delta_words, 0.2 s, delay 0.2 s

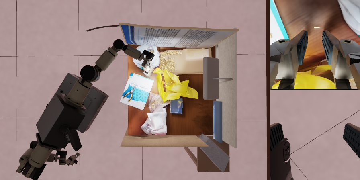R -670 2251 -705, 18 97 -15, -55 -3 -84, 76. L 84 1958 152, 20 97 -11, 48 0 88, 22. Base. Head 47 62. Camera 1989, -3 100 0, 100 3 0

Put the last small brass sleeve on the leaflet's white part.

R right 0 L down 11 away 3 tipaway 1 ccw 2 tipleft 2 close 6 B500500500
